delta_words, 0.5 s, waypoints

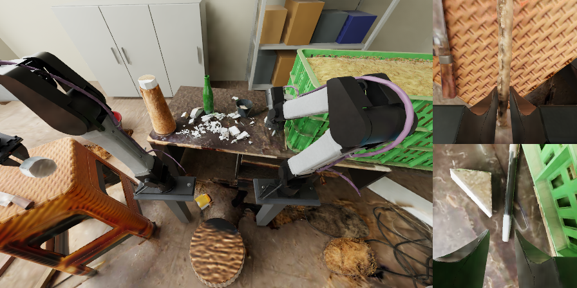R 275 506 540, 40 66 64, 87 -5 -49, 29. L -575 360 240, -33 94 9, 19 -3 98, 13. Camera 562, -2 76 65, 100 2 0

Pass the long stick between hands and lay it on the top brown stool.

R right 5 down 1 near 2 cw 1 tipright 1 close 1 L left 19 down 45 near 23 tipnear 1 close 13
